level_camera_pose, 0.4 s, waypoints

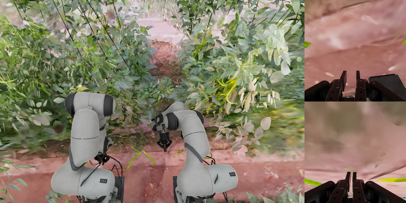R 137 1494 472, 10 71 -69, 99 0 15, 7. L -352 1364 332, -9 91 -40, 98 0 -21, 23. Camera 1509, 2 84 54, 100 -2 0
R534873368510571431599500515007 L412841333491591460598500479023

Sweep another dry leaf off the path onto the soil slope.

R534874372510572431599500515008 L412841333491591460598500479022
